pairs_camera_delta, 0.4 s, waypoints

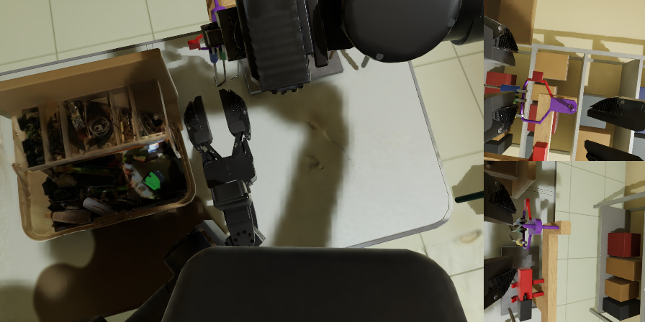R -2 -200 534, -13 -38 92, 97 -26 3, 40. L -53 -107 637, -26 -95 18, 96 -27 -6, 33. Camera 780, 0 -23 -97

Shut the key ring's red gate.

R: position x=+7 y=+5 z=-5 rotation rx=-0.1 ry=+0.0 rz=+0.0 grip=+1 | L: position x=+0 y=+0 z=+0 grip=+1
